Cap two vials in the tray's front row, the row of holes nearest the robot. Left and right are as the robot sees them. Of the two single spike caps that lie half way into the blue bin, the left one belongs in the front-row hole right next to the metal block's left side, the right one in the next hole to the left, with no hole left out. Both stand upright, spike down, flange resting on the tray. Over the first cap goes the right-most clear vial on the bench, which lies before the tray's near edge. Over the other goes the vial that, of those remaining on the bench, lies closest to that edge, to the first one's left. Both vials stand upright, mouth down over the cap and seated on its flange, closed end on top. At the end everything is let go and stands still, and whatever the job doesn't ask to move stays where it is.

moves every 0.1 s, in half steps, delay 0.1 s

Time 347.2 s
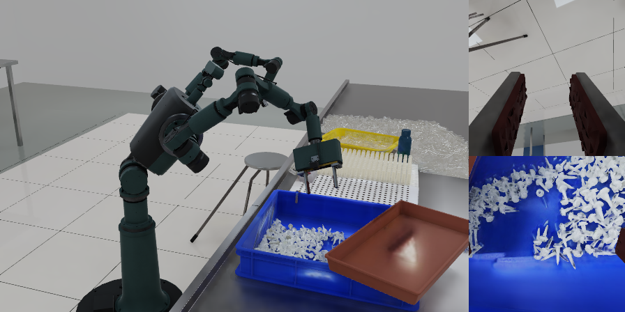C520 R570665608498582443429539559085e509579624 L528662861463589527433495426023e485593863 E500533

R434578356551624456500e432532382
R443582381546616461500e437542396
R454582404540604466500e440546411
R464574422533592471500e449546425
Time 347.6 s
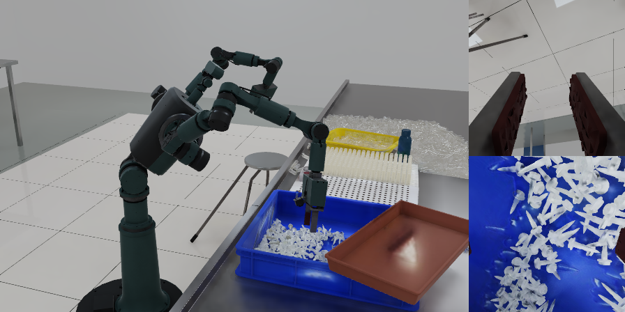C520 R558682581492598482516519597085e496586602 L528662860463589527433495426023e486593863 E500533

R473564439527574479500e460544442
R480548459520552486500e472536459
R489530477510530492500e484520478
R497512493505510497500e495508493
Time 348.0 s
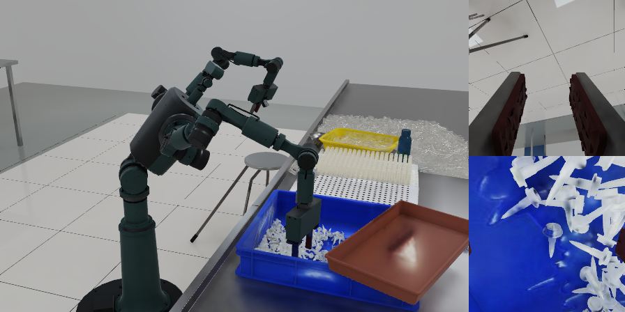C520 R552693570500600499556501583085e489593591 L528662860464589527432495426023e486593863 E500533

hold
hold
hold
hold
R505506503500500500485
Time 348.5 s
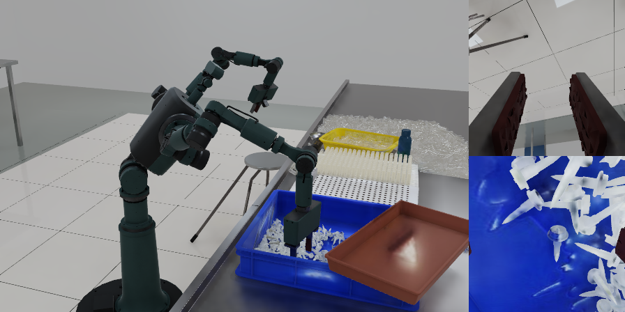C520 R553693570501600500557500582085e489594591 L528662860464589527433495426023e486593862 E500533

R509514506500498500485
R509516506500498500480
R509516506500498500484
R507518504500498502480
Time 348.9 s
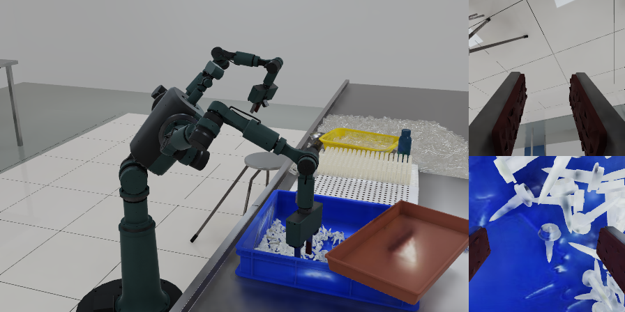C520 R555696571501600500556500583058e491594591 L528662860464589527433495426023e486593863 E500533

R505520503500500502484
R502520502500500500480
R500520500500500500484
R500512500500500500476
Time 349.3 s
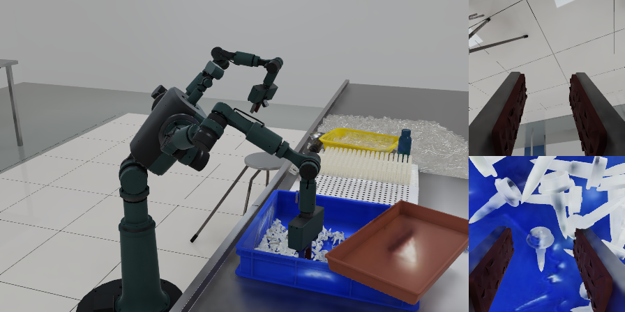C520 R556700571501600500555500583030e493595591 L528662860464589527433495426023e486593863 E500533

R500502500500500500480
R500500500500500500492
hold
hold
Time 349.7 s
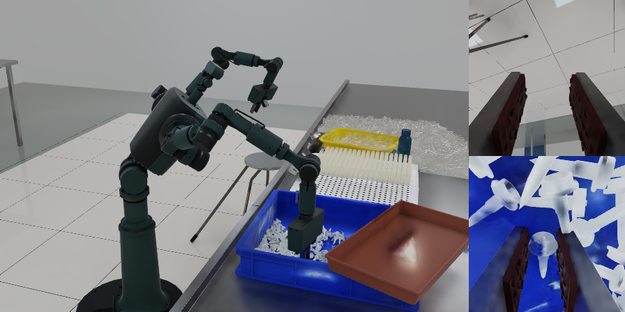C520 R556700571501600500555500583014e493595591 L528662860464589527433495426023e486593863 E500533

hold
R500500500500500500506
hold
R502472502
R502442502
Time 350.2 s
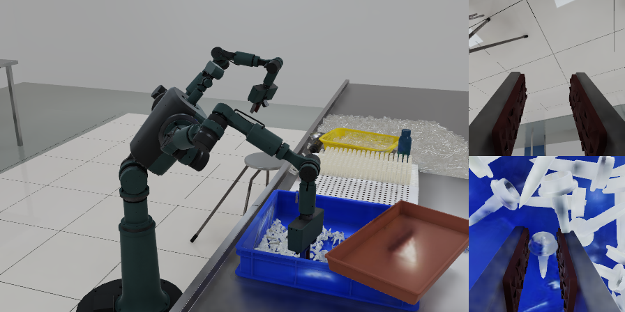C520 R555699572500600500555500583014e492594591 L528662860464589527433495426023e486593863 E500533

R500422500
R500410498
R502408498
R502408500
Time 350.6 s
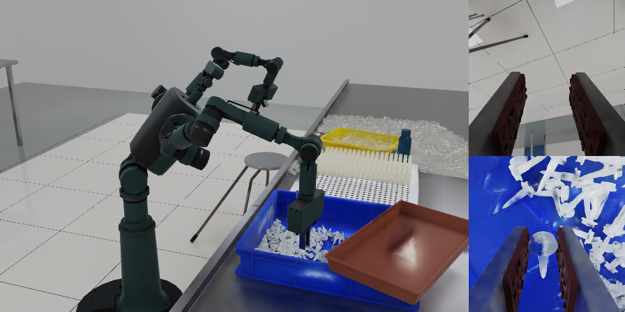C520 R555680571500600500556500583014e489590593 L528662860464589527433495426023e486593863 E500533

R502448500
R502488500
hold
hold
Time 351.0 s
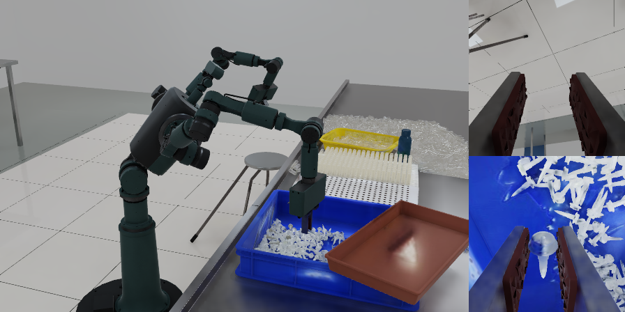C520 R556673572501600499555500583014e488587596 L528662860464589527433495426023e486593863 E500533

R500496500498496502500e503496505
R503482503489484506500e513488517
R511466505477470511500e525476534
R524448511468456518500e541468554
R536434522458442526500e554464573
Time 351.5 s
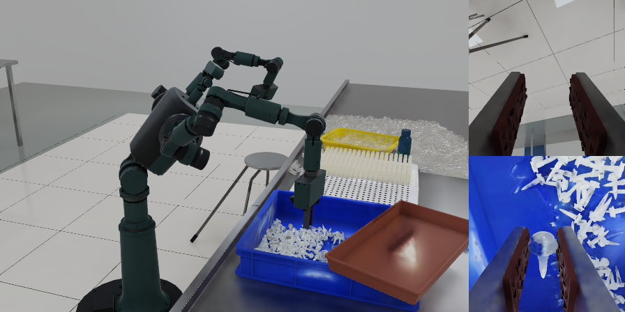C520 R558666573494599484536517592014e493583603 L528662860464589527433495426023e486593862 E500533

R550426542452432533500e566466590
R568420564446422540500e573472606
R587420590443414547500e580482622
R602430624440410552500e583496635
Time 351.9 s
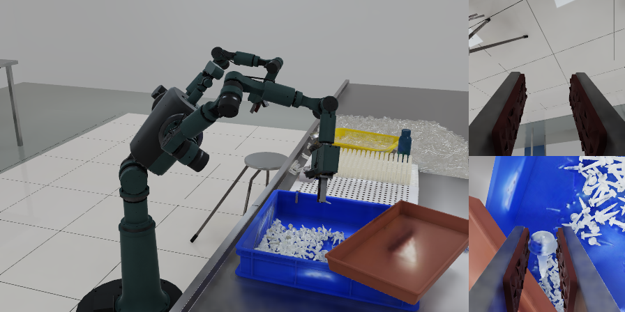C520 R571649586490580441471554579014e507578625 L528662860464589527433495426023e486593862 E500533

R612446661437408554500e581512644
R614468701437406556500e574530649
R604494737437404556500e563546651
R584520766437406554500e552558648
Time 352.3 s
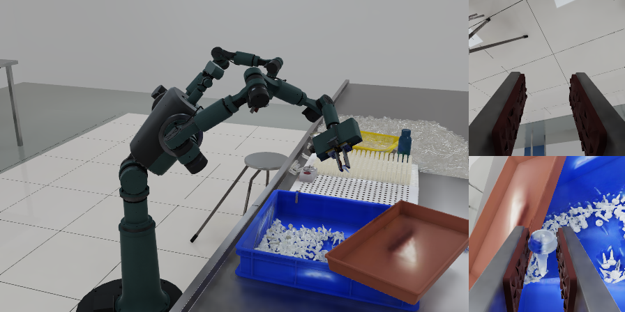C520 R594642627519544412413550506014e522583655 L528662860464589527433495426023e486593863 E500533

R555544782442410549500e538570643
R521562789447414544500e522574634
R487574786455418539500e510576623
R454574766463424531500e497572608
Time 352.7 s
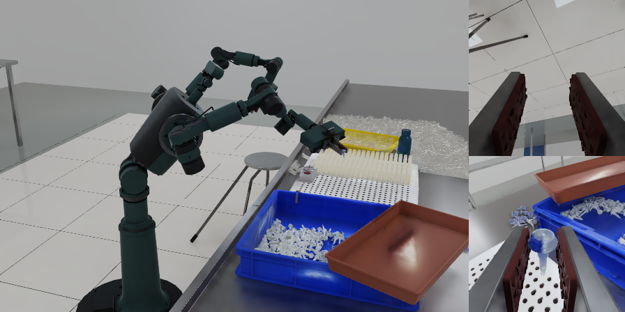C520 R600653689564523427424507435014e528597684 L528662860463589527433495426023e486593863 E500533

R432566735470434524500e488564592
R421554698477444520500e485556575
R424542657482454515500e483544558
R439528609490468510500e485532542
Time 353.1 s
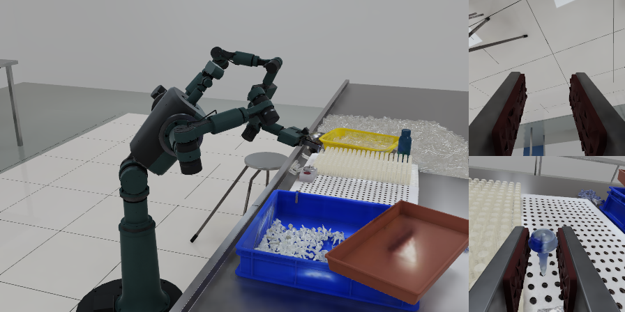C520 R585665733587523457460482410014e527609701 L528662861463589527433495426023e485593863 E500533

R462514561495482505500e491518523
R485506521498494502500e496506507
R497502503
hold
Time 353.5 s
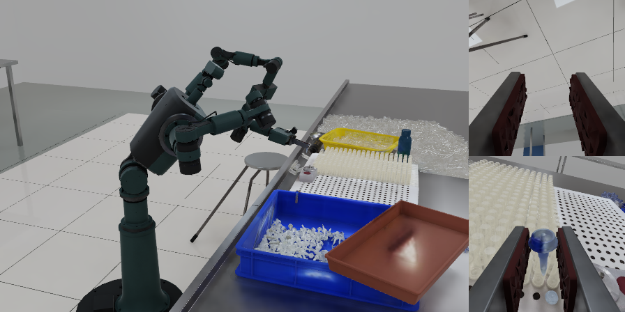C520 R580667741590524463468479408014e526614705 L528662861463589527433495426023e485593863 E500533

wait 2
R512532494e508520500
R528594486e521560505
R528604484500500502500e521568505
R512552492e510534502
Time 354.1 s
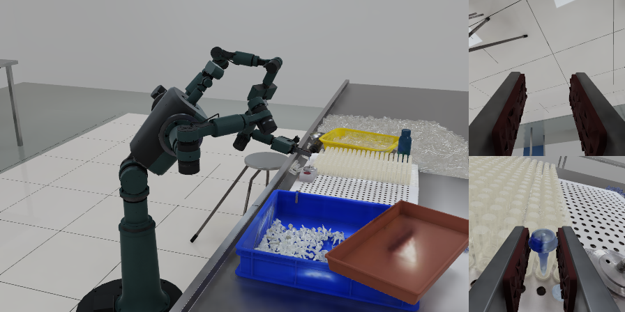C520 R584681738590525463468478408014e527619706 L528662861463589527433495426023e485593863 E500533

R500512498
R500500500
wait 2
R500506498
R500514498
R500516498
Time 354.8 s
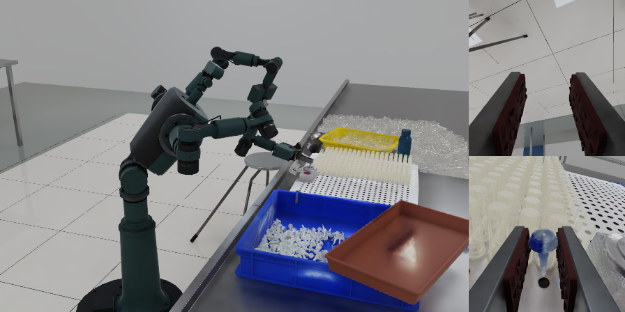C520 R584684738589525463468478408014e529623706 L528662861463589527433495426023e485593863 E500533

R498516498
R499516496
R499516496
R498514498
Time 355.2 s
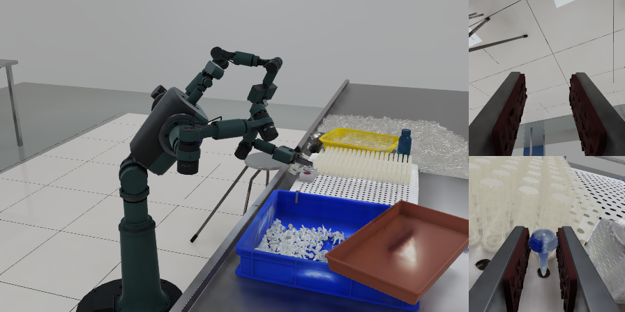C520 R584687737589525463468479408014e529626706 L528662861463589527433495426023e485593863 E500533

R498514498
R500510498500500498514
hold
R500500500500500500495
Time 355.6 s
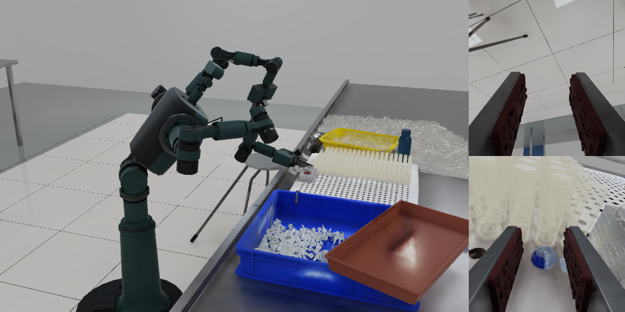C520 R584689737590524463467479408028e529627706 L528662861463589527433495426023e485593863 E500533

R500498500500500500490
hold
hold
hold
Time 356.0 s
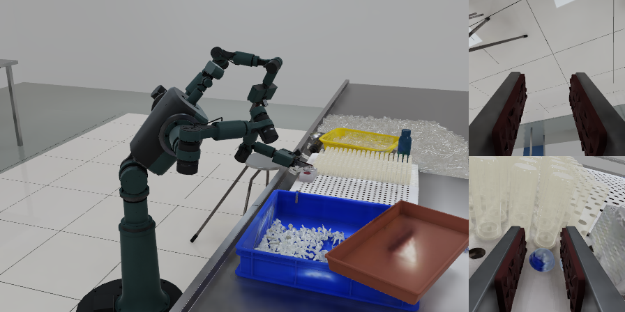C520 R584689737590524463467479408019e529626706 L528662861463589527433495426023e485593863 E500533

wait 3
R495480505
R492458510
R483432513
R475414511
R470418479504500509500
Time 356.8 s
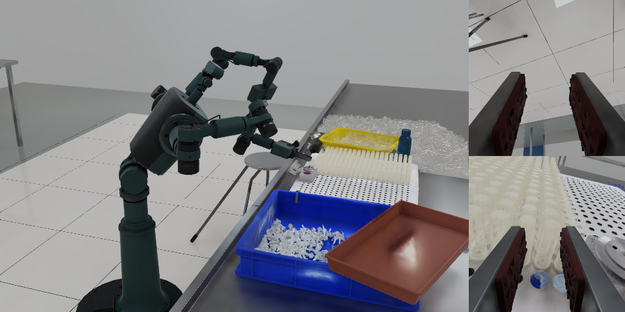C520 R581675739590524463467479408019e528617703 L528662861463589527433495426023e485593863 E500533

R465428445508500518500
R463438428510500521500
R465444420510500521500
R465444416510502521500
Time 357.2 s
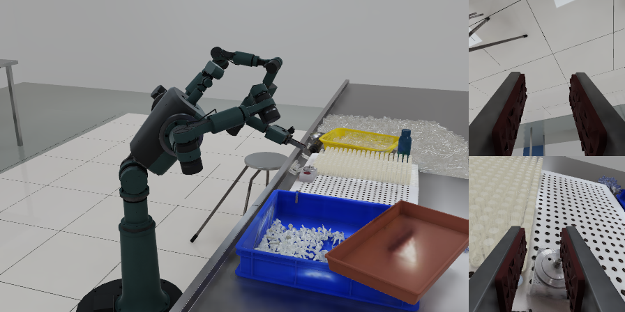C520 R572662726585540466472480406019e529600689 L528662861463589527433495426023e485593863 E500533

R465444416510502521500
R482468453506500512500e485450439
R498492489e484476488
hold
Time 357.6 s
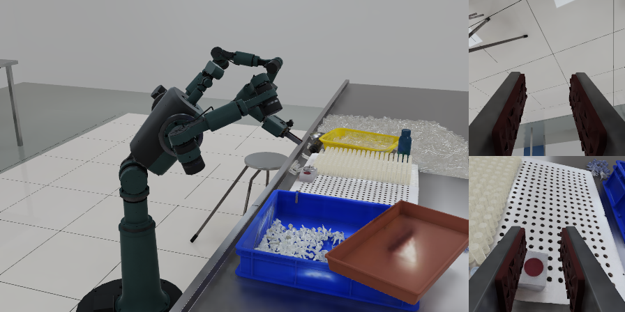C520 R568654714581549467472482406019e528590674 L528662860464589527433495426023e486593863 E500533

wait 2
B504499494
B508497489
B511495484
B513494482
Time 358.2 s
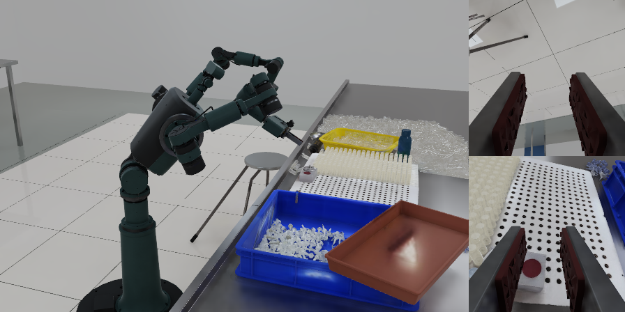C520 R569654712580549466471482406019e528589672 L531662859464589527432495427023e489593861 E500533

B513494480
B514494479
B514494480
B514494480
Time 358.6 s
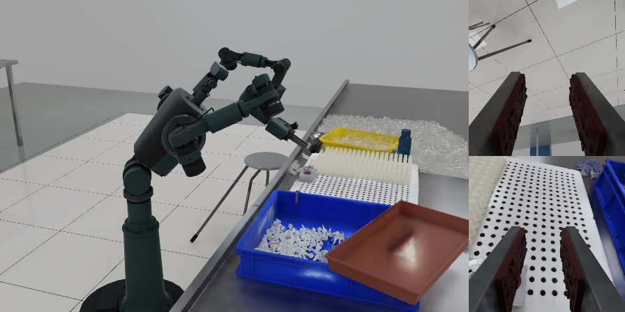C520 R572654704579549463468482407019e530589666 L539662851465589529429495430023e497593856 E500533

B514494480
B513494480
B513494480
B513494480
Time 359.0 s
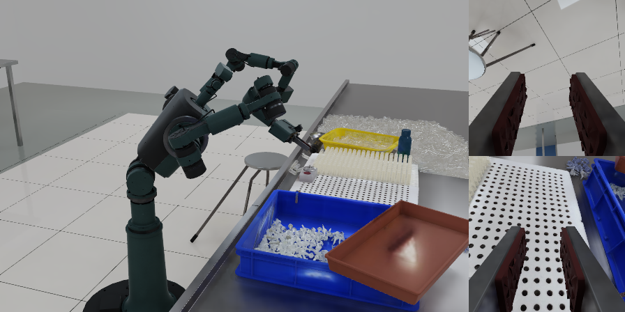C520 R575654695577549460464482409019e531589659 L548662844466589530426495433023e506593851 E500533

B514493480
B514493480
B514493480
B513493480
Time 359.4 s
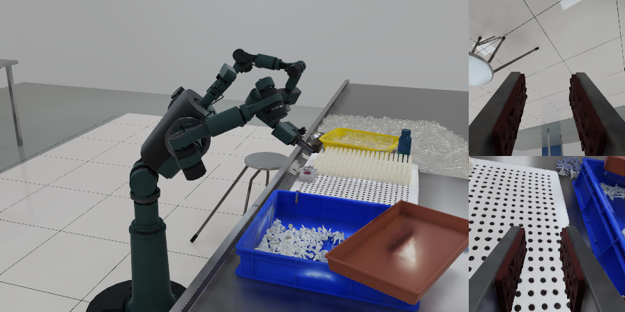C520 R577654687576549457460482410019e531589652 L556662837467589531424495436023e514593845 E500533

B513493480
B513493480
B513492480
B513492480
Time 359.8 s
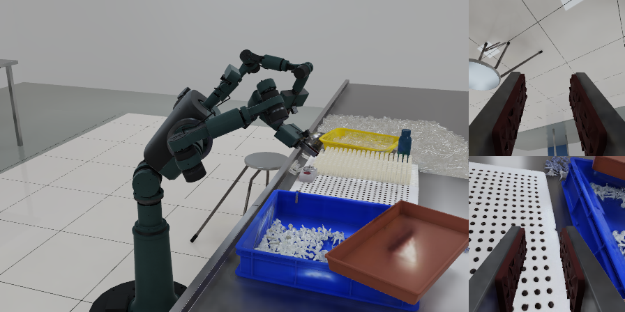C520 R579654678574549454457482412019e532589646 L564662829469589533421495439023e523593839 E500533

B513492480
B513492480
B509494486
B506496491
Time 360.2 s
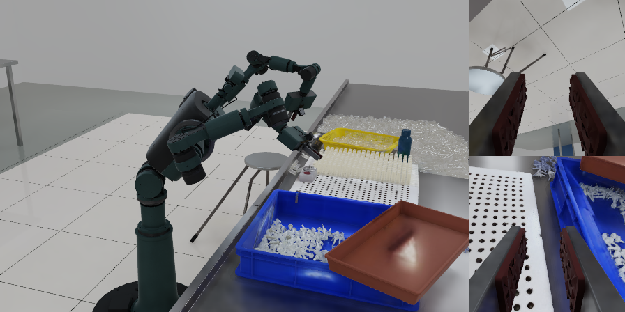C520 R580654670572549451453482414019e532589640 L571662821470589534419495442023e530593833 E500533

hold
hold
hold
hold
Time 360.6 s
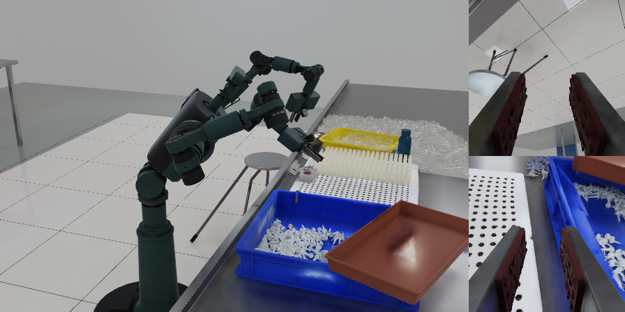C520 R580654667572549450452482414019e532589637 L573662818470589534418495443023e533594829 E500533

hold
L504508488502502498500e504506494
L516524454504508492500e516520476
L526544408504514486500e526538456
L526564366502520482500e534556438
L514578330494522480500e534570428
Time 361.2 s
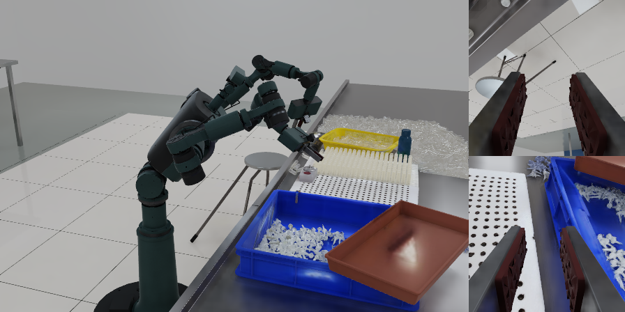C520 R580654668572549450453482414019e532589638 L577671801483591538414505450023e536602822 E500533

L496580310484520480500e530578428
L474572308478518484500e524580430
L458560324474512490500e516574436
L458544362476508496500e508560452
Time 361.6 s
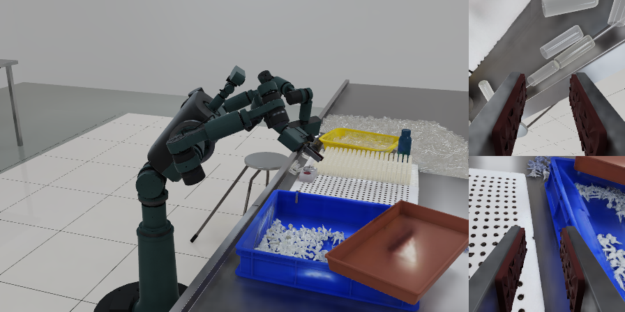C520 R580654668572549450452482414019e532589638 L573685760499597525409510459023e541615809 E500533

L470524418486504500500e504538468
L488510468e500516486
L498502494
hold
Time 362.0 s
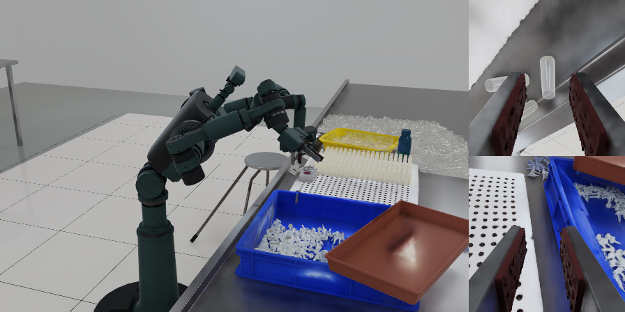C520 R580654667572549450452482414019e532589637 L570689749500598518409507460023e543622803 E500533

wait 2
L498510502500498498500
L498518506502494496500
L498520506502494496500
L498522506502496496500
